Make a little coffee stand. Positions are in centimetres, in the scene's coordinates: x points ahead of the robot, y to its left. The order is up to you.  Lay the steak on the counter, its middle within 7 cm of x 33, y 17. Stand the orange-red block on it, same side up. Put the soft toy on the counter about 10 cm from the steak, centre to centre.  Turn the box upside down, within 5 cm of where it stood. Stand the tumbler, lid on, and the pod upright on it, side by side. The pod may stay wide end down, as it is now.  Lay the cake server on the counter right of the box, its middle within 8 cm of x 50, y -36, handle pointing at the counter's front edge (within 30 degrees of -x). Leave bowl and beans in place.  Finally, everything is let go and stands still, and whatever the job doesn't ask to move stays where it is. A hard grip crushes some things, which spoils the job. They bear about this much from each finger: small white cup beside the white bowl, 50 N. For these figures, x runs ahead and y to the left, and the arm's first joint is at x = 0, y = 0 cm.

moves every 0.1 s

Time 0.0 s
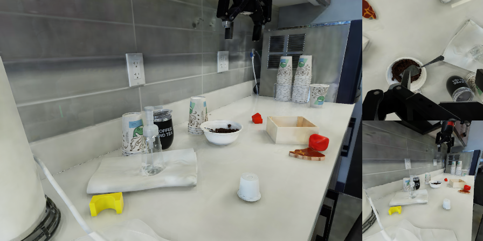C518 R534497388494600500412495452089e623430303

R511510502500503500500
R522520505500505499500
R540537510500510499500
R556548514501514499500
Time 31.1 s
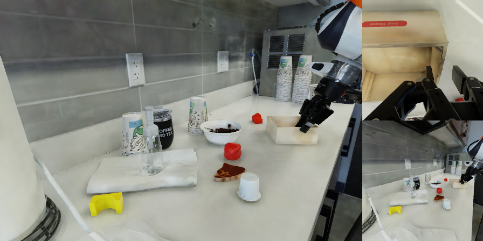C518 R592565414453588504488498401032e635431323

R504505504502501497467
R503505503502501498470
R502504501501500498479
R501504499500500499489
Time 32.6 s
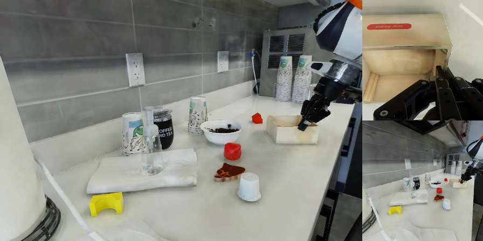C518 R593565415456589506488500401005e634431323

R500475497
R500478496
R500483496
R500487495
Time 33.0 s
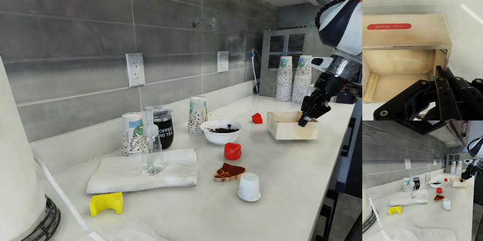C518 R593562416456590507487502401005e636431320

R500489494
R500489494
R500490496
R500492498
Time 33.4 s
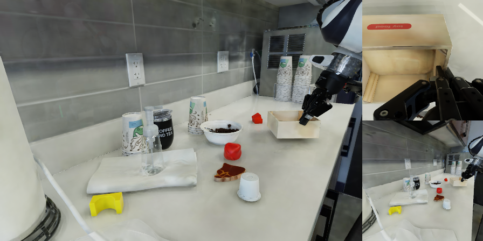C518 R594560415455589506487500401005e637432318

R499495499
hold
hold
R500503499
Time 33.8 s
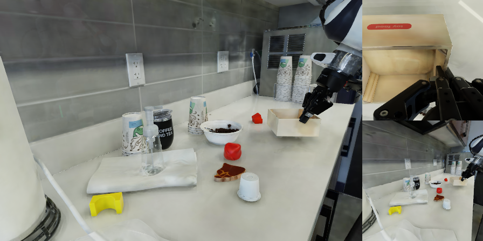C518 R593558414454589506487500401005e638432316

R501503500
R501502501
R501502501
R501502501
R501502501
R501502501
R501501502
R501501502
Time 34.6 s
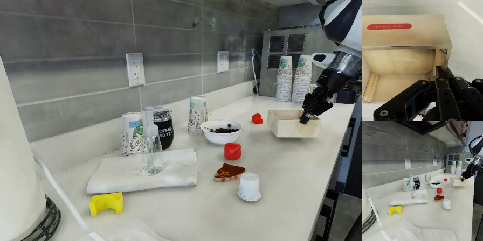C518 R593559414455589505487499401005e638432316

R501500502
R500500502
R500499503
R504496505500496493495
R507493506499492487495
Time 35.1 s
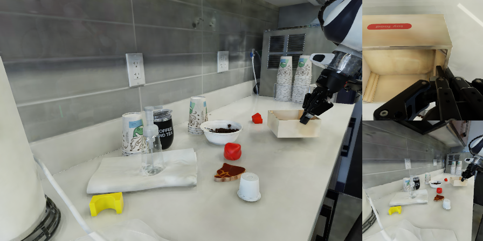C518 R594559414457590505489500401005e637432316

R513488509499487475495
R518485510498483467495
R522485512500481461495
R525486514501480459495
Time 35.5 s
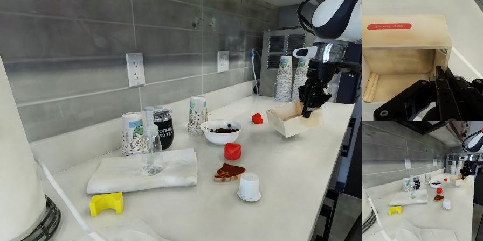C518 R598554417488599502508503400005e629430316

R526489514504480458495
R527491515506480458495
R527494515509480458495
R526496515511480459495
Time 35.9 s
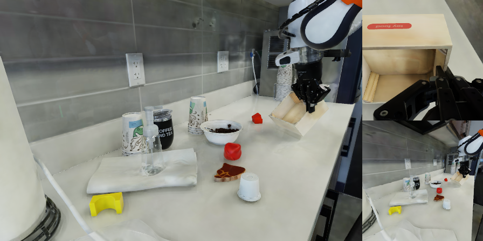C518 R604552422530594512532502405005e622429318

R525499516514480461495
R524503514516480463495
R523507512519480464495
R523510510520480466495
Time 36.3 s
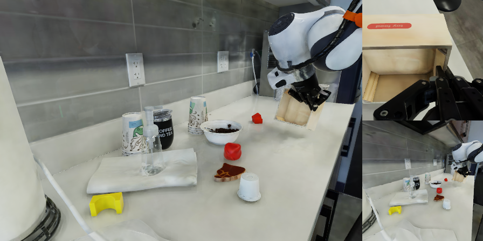C518 R611552427559571539554501416005e615428323

R519511508520482471495
R516511506518484476495
R511514503512491485495
R508518501507496492495
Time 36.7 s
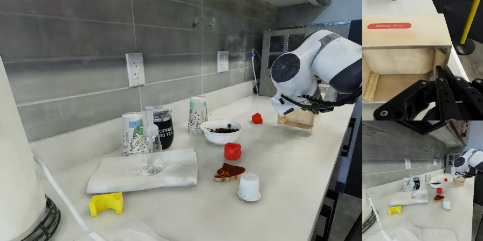C518 R614556430565549559567500426005e609429330

R506517500503499496495
R506515500
R505509500
R505504501
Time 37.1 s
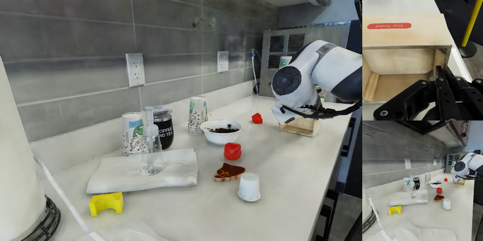C518 R615560429565547560568500427005e606430334

R504500501
R504499501
R505499500
R505499500
R504500500
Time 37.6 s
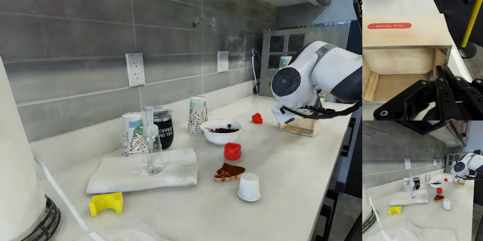C518 R615560430565546560568500427005e606430335

R503500500
hold
hold
hold
hold
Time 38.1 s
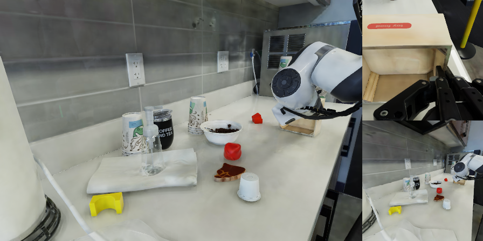C518 R616560430566545560567500426005e606430335

R500500500500500500514
R500500500500500500514
R500500500500500500514
R500501499500500500505
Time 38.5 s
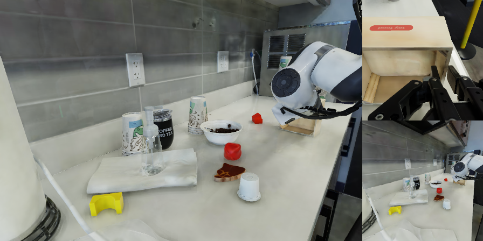C518 R616560430566545560567500426020e606430335

hold
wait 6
R500502500495500505500
R500504500491500510500
R501508501483500518500
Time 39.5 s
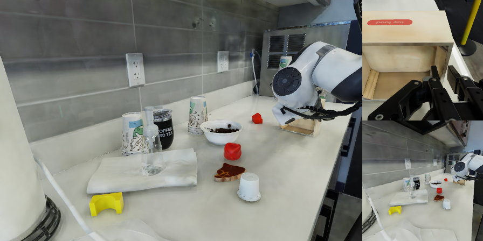C518 R615562429564550558568500426020e607430335

R502508502477500525500
R503505502475500528500
R501502503475500529500
R497500503480499525500
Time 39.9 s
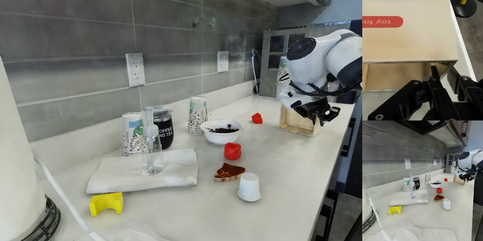C518 R618566429549577541565498424020e613429332

R494499504484498521500
R493499504490497514500
R492498504495497509500
R493497504498497506500
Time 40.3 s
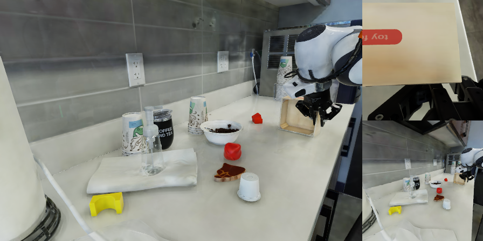C518 R618567429540586532566498425020e615429331

R493496504499498505500
R494496504499498505480
R495496504500498504480
R497496504500498503483
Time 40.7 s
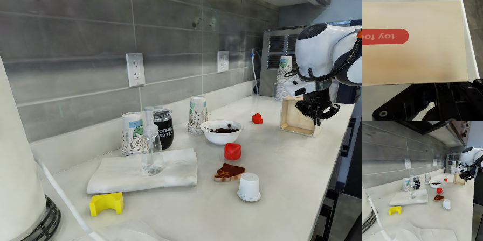C518 R617567430537587532567499425007e615429331

R498496503500499502493
R498497502500499501494
R498497501501499500494
R499498501501500500494
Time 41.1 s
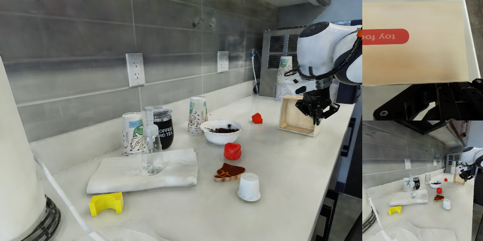C518 R617566430536588532567500426006e615429330

R499498500
hold
hold
hold
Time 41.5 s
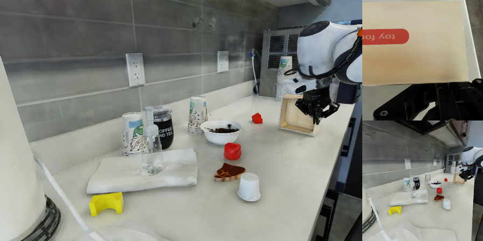C518 R616566430535588532567500426006e616429330

R497495497504500495494
R495490494509500490494
R492489491515500483494
R490489487520501478494
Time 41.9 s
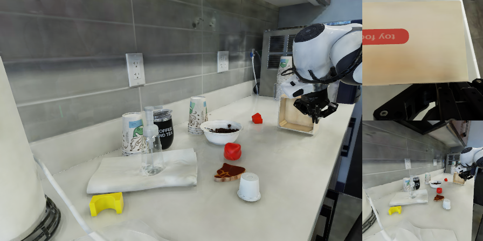C518 R615564430543581540568499427006e614429329

R489492486524501475494
R488494487526501473494
R489498489527501474494
R489503492526500475494
